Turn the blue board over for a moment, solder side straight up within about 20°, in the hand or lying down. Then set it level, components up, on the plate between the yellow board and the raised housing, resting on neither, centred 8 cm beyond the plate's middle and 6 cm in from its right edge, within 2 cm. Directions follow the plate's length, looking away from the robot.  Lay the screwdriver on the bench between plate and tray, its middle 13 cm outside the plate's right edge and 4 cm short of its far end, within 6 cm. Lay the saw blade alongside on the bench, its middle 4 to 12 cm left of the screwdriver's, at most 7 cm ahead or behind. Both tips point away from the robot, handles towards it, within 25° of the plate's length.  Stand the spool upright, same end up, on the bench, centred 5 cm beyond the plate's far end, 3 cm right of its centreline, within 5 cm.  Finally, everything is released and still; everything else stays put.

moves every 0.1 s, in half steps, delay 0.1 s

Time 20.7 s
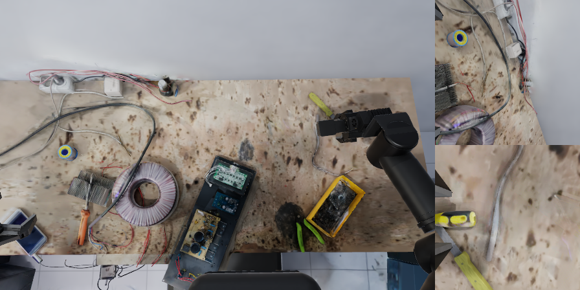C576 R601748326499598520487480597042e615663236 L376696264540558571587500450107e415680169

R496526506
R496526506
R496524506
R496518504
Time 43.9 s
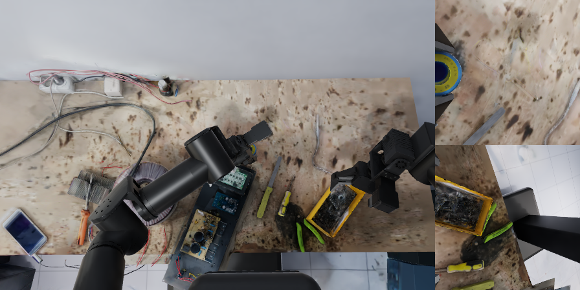C576 R589717264475585453408493538106e632642227 L526748308541588521547499411048e446678246

L504524496
L504524498
L502520498e498494506
L502514496e495494508
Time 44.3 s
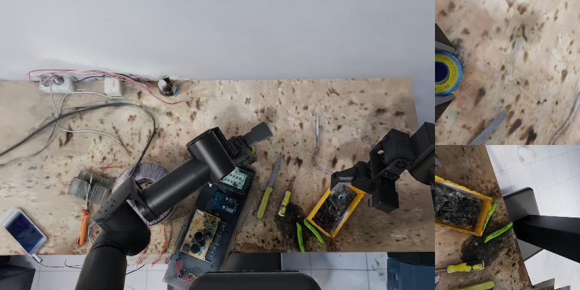C576 R589717264475585453408493538106e632642227 L527752308542588520546498411048e447678246

L498506504502500500514
L498502502500500500514
L498502498500500500512
L496504498
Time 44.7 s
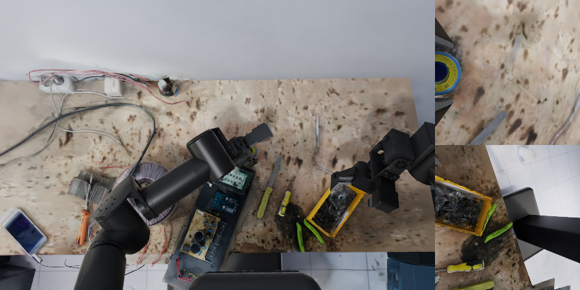C576 R589717264475585453408493538106e632642227 L527753309542588521546499411061e446678247

L496460496
L496416496
L474410498502500498540e453478516
L444434492502500498540e429482504
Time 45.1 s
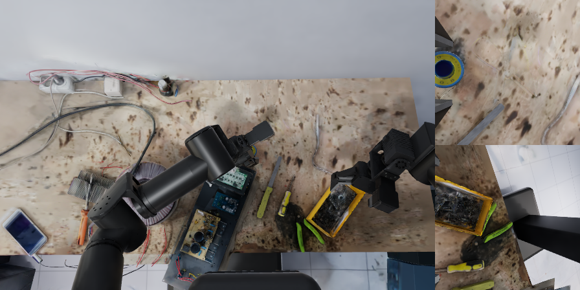C576 R589717264475585453408493538106e632642227 L526740306543588520546498411073e441676248

L419454488502500502533
L425452484500500500514
L425452480
L425452480
